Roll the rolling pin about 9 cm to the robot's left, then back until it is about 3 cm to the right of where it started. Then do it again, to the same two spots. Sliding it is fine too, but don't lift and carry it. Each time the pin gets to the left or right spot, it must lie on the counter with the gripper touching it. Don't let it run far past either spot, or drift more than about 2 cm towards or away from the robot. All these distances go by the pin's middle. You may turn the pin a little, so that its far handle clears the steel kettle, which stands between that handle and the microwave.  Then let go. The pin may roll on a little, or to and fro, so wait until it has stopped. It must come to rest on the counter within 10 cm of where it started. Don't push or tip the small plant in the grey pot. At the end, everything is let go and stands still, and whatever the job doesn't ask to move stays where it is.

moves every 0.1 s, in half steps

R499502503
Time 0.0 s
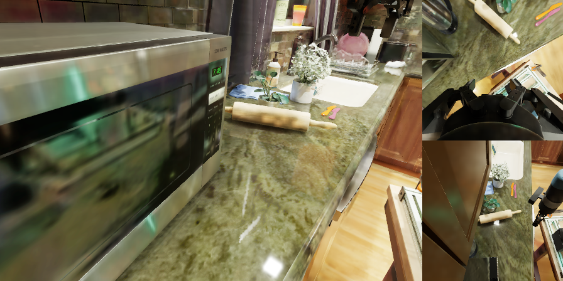C527 R579509390498600502592501539085

R495510512499496503500
R490522524497492504500
R488538536497486506500
R487550546497484506500
R487562558496480509500
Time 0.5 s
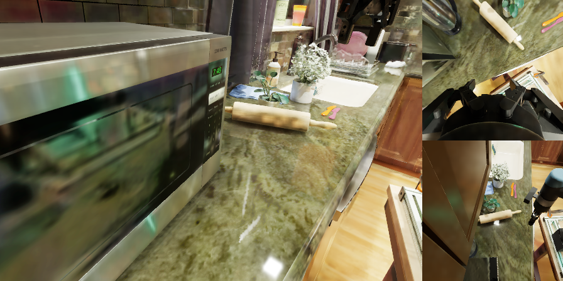C527 R577515398493600501588506546085

R487570567497478511500
R492578576496474514500
R498584579500472516500
R505588582501470518500
R511590581504468519500
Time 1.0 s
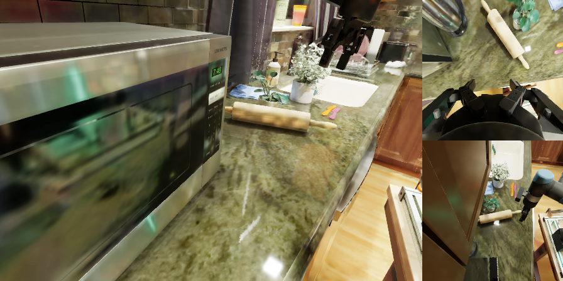C527 R575531415481598498575515564085

R517592580506468519500
R524592576511468519500
R531590572514468520500
R536584567515468519500
R538580559517468518500
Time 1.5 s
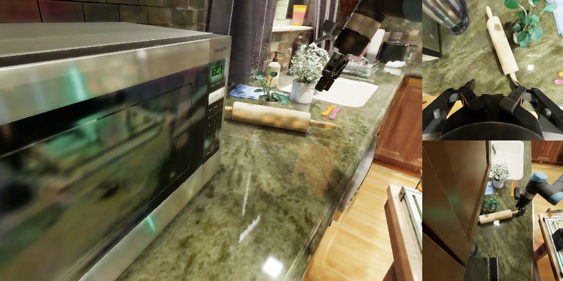C527 R581550433467594502554517582085

R540574551518470515500
R542568543520472514500
R541562536519476513500
R539554529519478513500
R535546522518482511500
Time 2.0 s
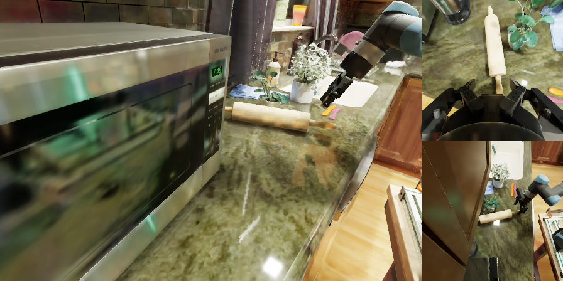C527 R590563443456589509534508594085

R532538516517484509500
R525530511515488506500
R517524506511490503500
R510516501505494502500
R505510497
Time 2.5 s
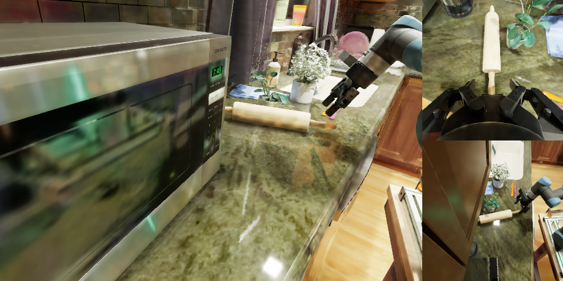C527 R594568446452587514526499596085

R502506495
R502504495
R502504495
R502504495
R500502496
hold
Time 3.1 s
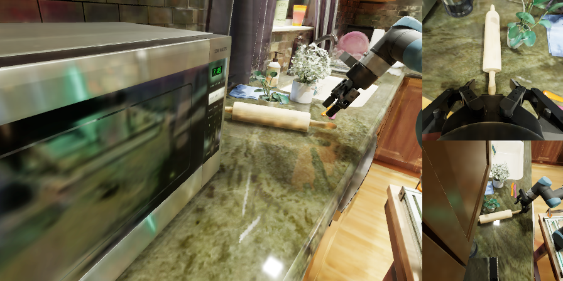C527 R594568445452587513526500596085

hold
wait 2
R496510500500500500460
R494518501500500500460
R491524500500500500461
R494522501500500500477
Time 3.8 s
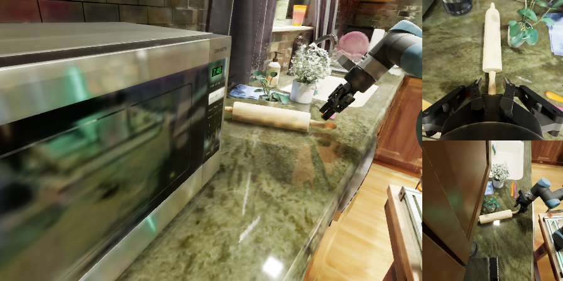C527 R593571445452587513526500596049

R493520499500500500492
R493520499
R493518499
R493516499
R495514498
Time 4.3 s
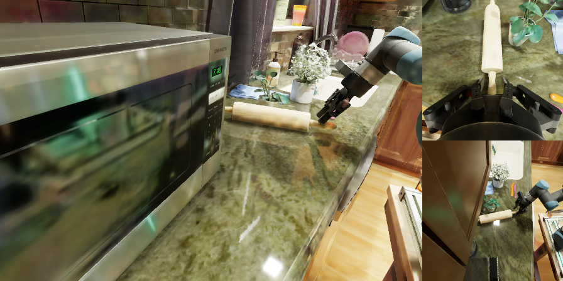C527 R592575446452586513527500596045

R495514498
R496512500
R496510500
R496510500
R497510499
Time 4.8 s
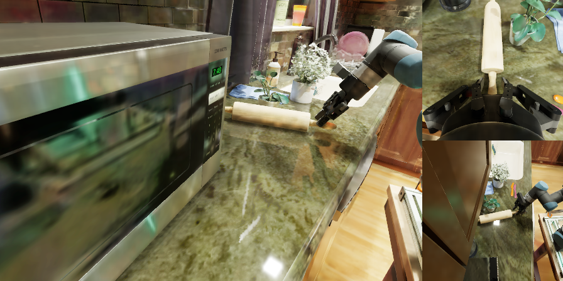C527 R592577446452586513527500596045

R497510499
R497508499
R496508500
R497508499
R497508499
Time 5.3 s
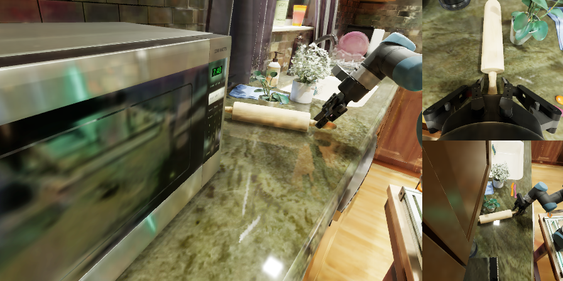C527 R591578446452586513527500596045

R497506499
R497506499
R497506499
R497508499
R496508500
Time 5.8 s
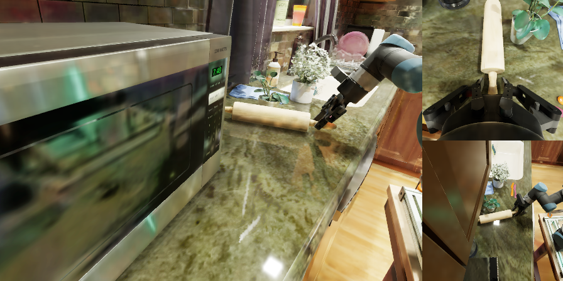C527 R591579446452586513527500596045

R496508500
R497508499
R498504501
hold
hold
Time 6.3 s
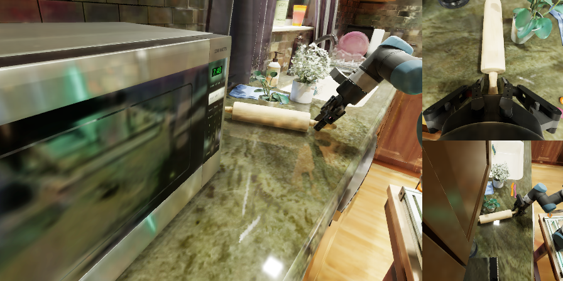C527 R590580446452587513527500596045

hold
hold
R500500500500500500465
R500500500500500500465
R500500500500500500467
R500500500500500500482
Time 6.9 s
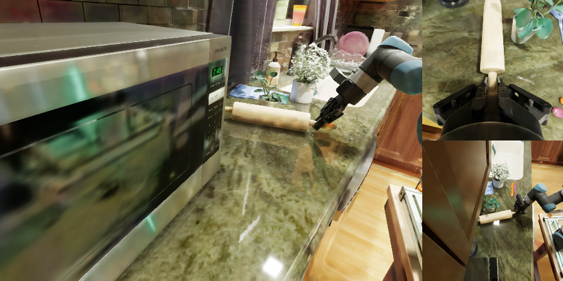C527 R590580446452587513526500596020

R500500500500500500491
R500500500500500500491
R500500500500500500491
hold
R499500498
R497500495
R493500483
R490500474
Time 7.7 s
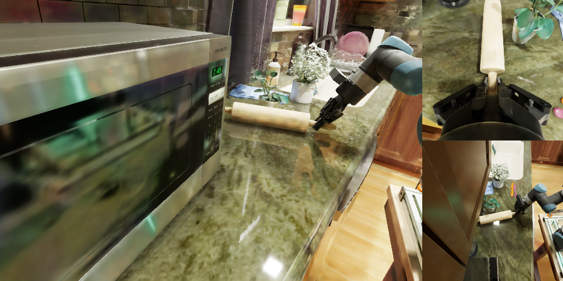C527 R590580444452587513527500596020

R489500467
R486500467500502500490
R486500467
R485500465
R488500466
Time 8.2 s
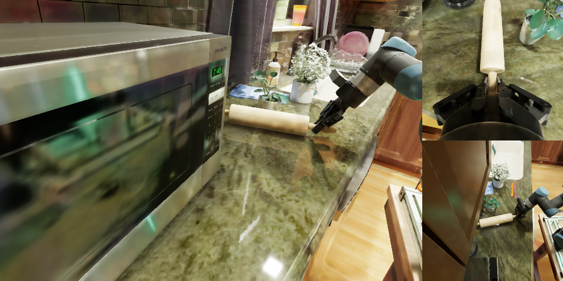C527 R587580437452587514527500596020

R491500473
R491500473
R489500472
R486500467500502500490
R488500466
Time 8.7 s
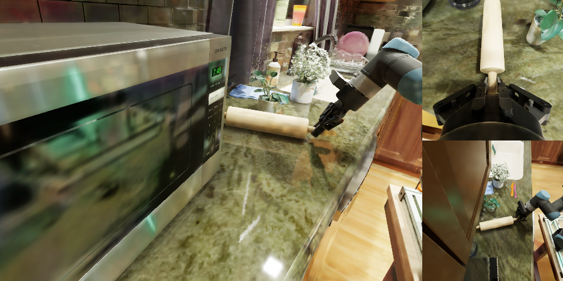C527 R584580432452587514528500596020

R488500466
R487500464
R488500466
R491500473
R495500482
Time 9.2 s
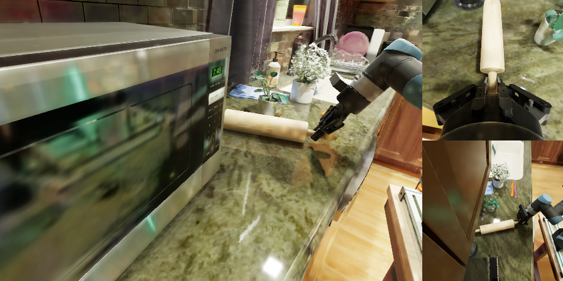C527 R582580425452587514528500596020

R496500489500502500490
R499500494
R500500500
R507500512
R511500524
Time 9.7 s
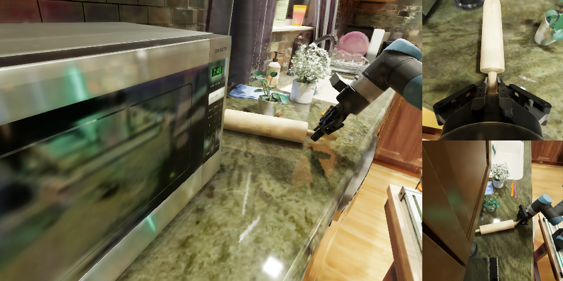C527 R582580425452587515529500596020

R515500531
R514500533
R513500532500498500490
R514500533
R511500528
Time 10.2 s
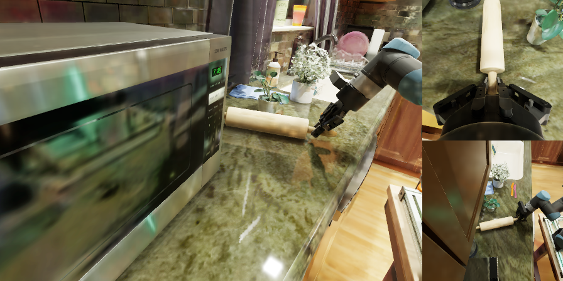C527 R585580432452587514528500596020

R511500528
R511500528
R514500533
R516500532500498500490
R516500532
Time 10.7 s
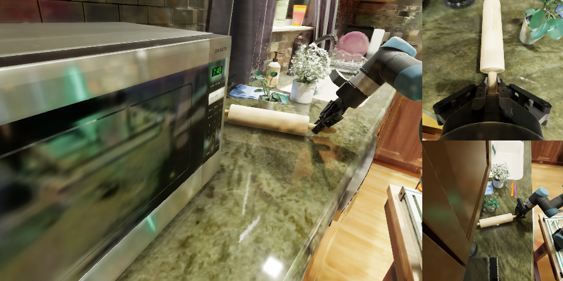C527 R587580439452587514527500596020

R515500531
R511500528
R511500528
R512500530
R514500533
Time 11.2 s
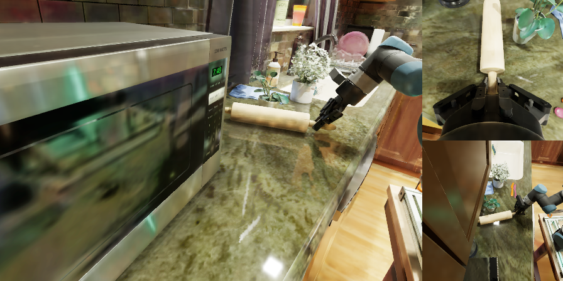C527 R590580445452587514527500596020

R516500532498498501490
R516500532
R516500532
R511500528
R508500518
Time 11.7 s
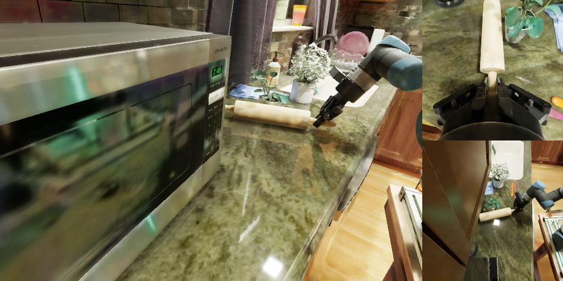C527 R593580451452587513526500597020

R507500512
R504500503
R502500499
R494500485
R491500475
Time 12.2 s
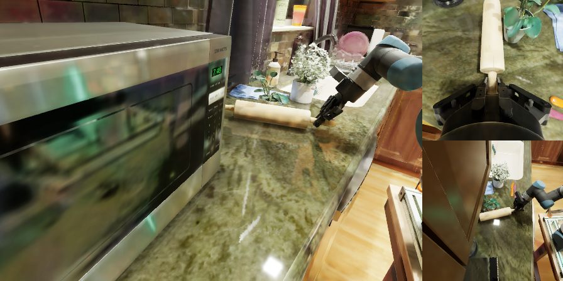C527 R592580451452587513526500597020

R487500468
R489500467
R486500467
R487500464
R488500470
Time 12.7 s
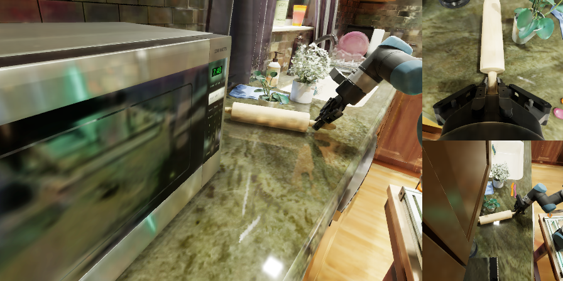C527 R590580444452587513526500596020

R491500471500502500490
R488500470
R488500466
R487500464
R488500466
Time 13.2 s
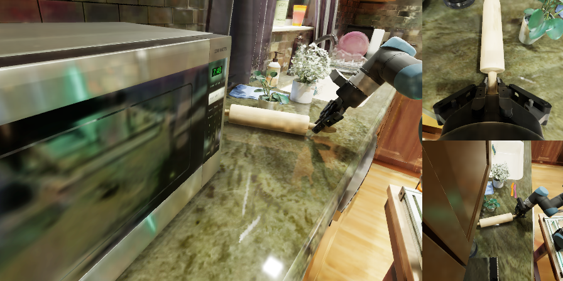C527 R587580438452587513527500596020

R485500465500502500490
R489500472
R490500469
R490500469
R488500466
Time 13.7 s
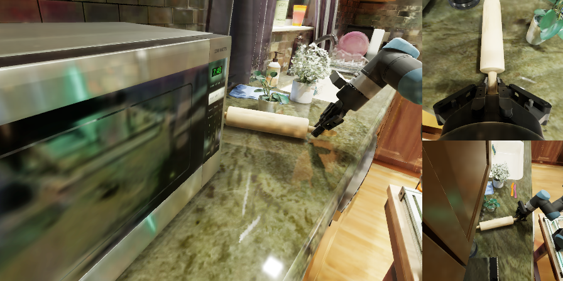C527 R584580432452587514528500596020

R486500467
R488500466500502500490
R487500464
R490500469
R493500479
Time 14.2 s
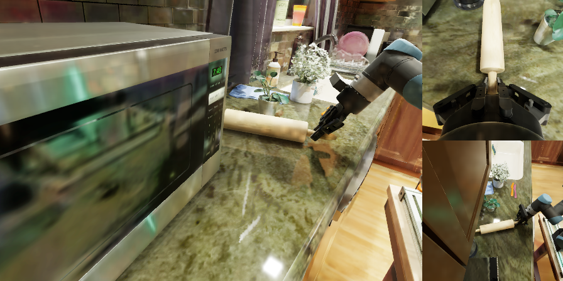C527 R582580425452586514529500596020

R495500487
R500500496
R502500499
R507500512
R510500522
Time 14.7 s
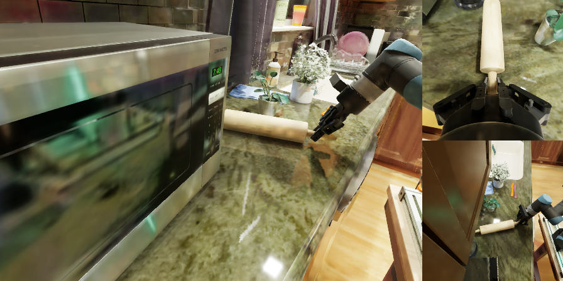C527 R582580425452586514529500596020

R513500532
R514500533
R514500533
R516500532
R514500529500498500490
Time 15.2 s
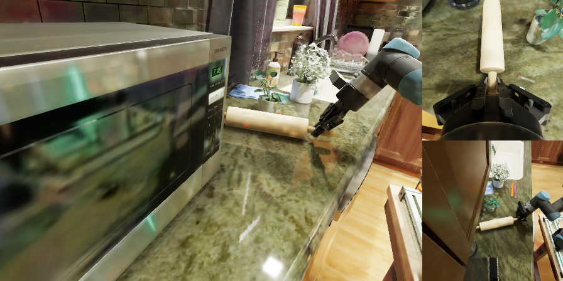C527 R585580432452587514529500596020

R514500529
R512500530
R513500532
R514500533
R513500532
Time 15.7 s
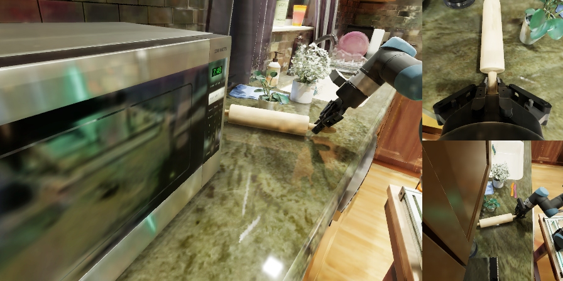C527 R587580439452587514528500596020

R513500532500498500490
R513500527
R511500519
R510500517
R508500518
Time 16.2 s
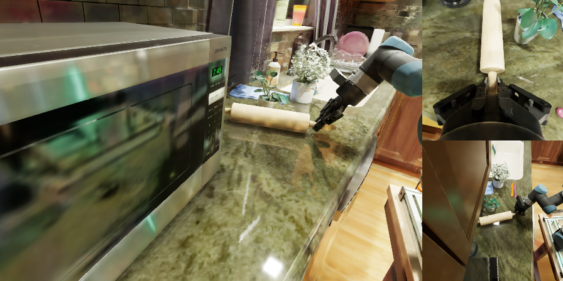C527 R589580444452587513527500596020

R509500520
R508500518
R507500517
R507500517
R508500514
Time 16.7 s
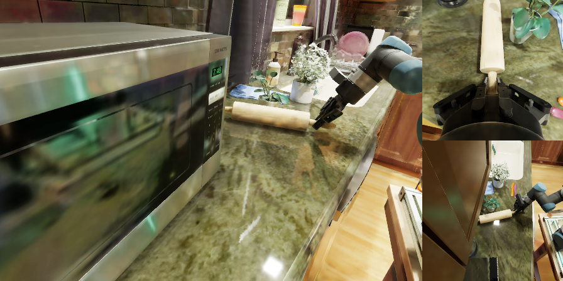C527 R591580447452587513527500596020

R507500512
R507500512
R506500510
R506500510
R505500509
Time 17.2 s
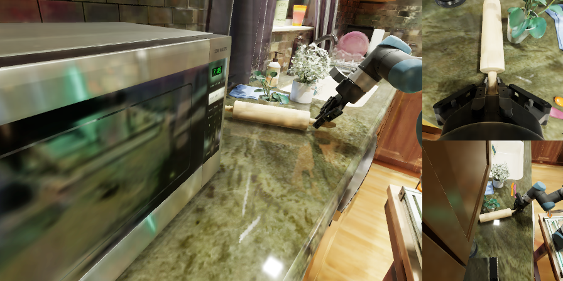C527 R592580449452587513527500596020

R505500509
R505500509
R505500509500498500490
R504500507
R504500507
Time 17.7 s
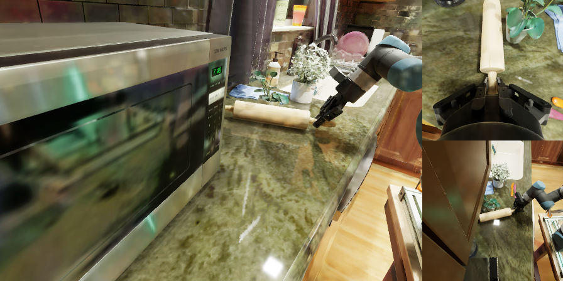C527 R592580450452587513526500597020

R504500507
R505500509
R504500507
R504500507
R504500507
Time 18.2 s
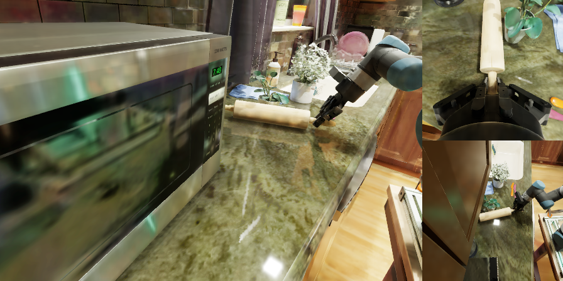C527 R593580452452587513526500597020

R504500507
R506500506
R505500504
R504500503
hold
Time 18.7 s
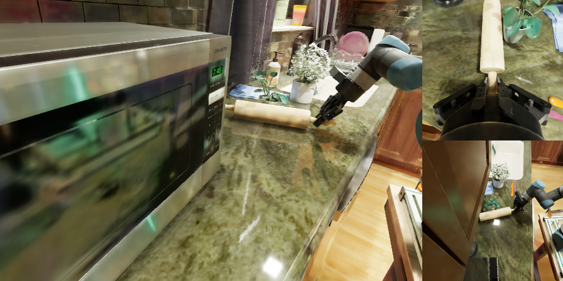C527 R593580452452587513526500597020

hold
R501500502500500500540
R501500502500500500540
R500498500500500500540
R500498500500500500540
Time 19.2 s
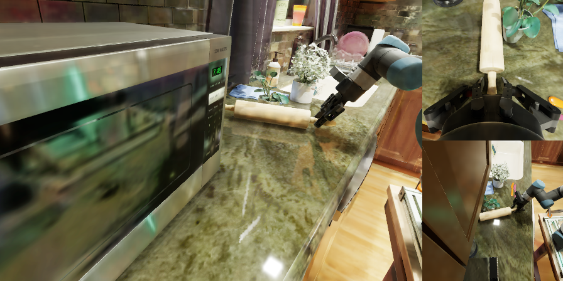C527 R593580453452587513526500597049

R502486499500500500540
R503476498500500500529
R504464500500500500517
R503474501
R504474500
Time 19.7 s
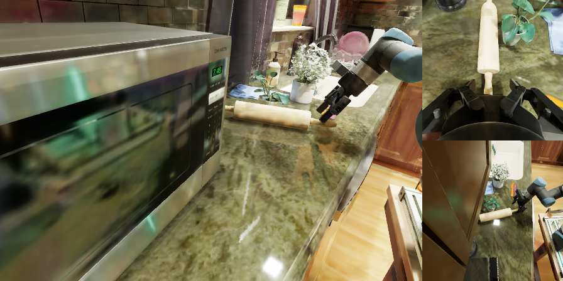C527 R594576452452587512526500597084

R508474498
R511464499
R509464500
R509464500
R506474499
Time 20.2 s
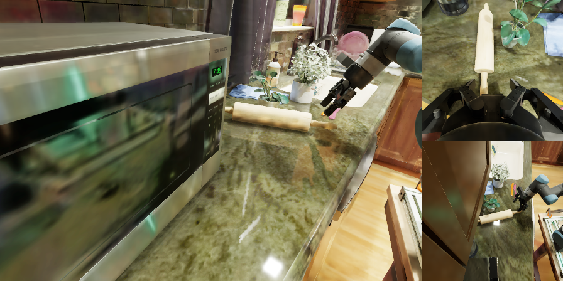C527 R596569452452587512526500597084

R509474500
R509472500
R513466499
R512466498
R512466498
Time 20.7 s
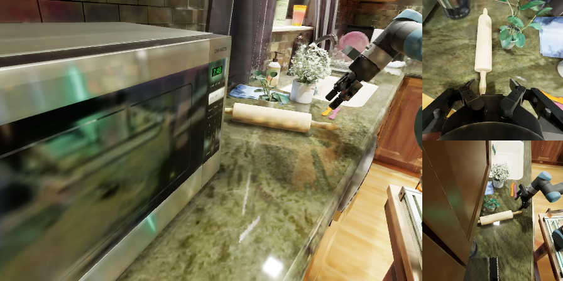C527 R598563451452587512526500597084

R509472500
R505482502
R503492501
R500496500
hold
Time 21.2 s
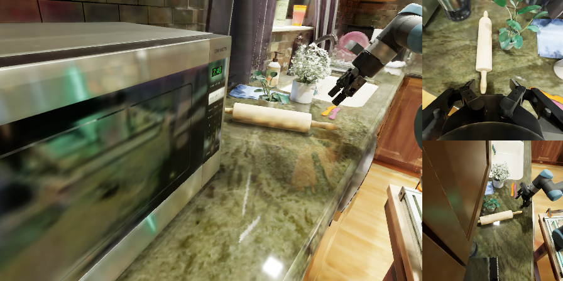C527 R599561451452587513526500597084

hold
hold
hold
hold
hold
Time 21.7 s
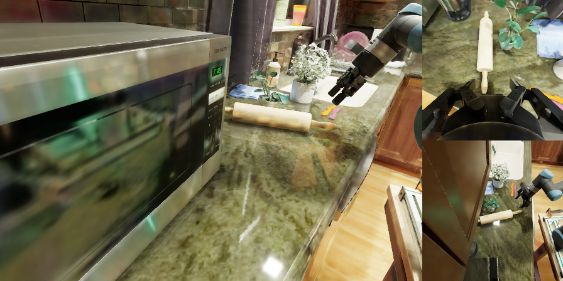C527 R599560451452587513526500597084

hold
hold
hold
hold
hold
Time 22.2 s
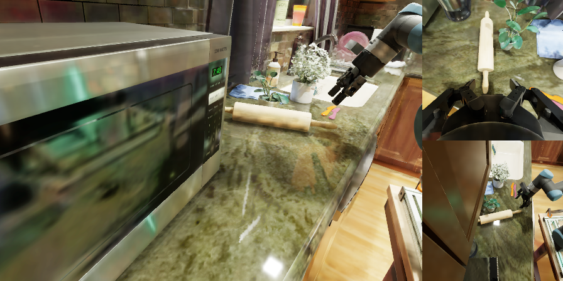C527 R599560451452587513526500597084

hold
hold
hold
hold
hold
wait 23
done
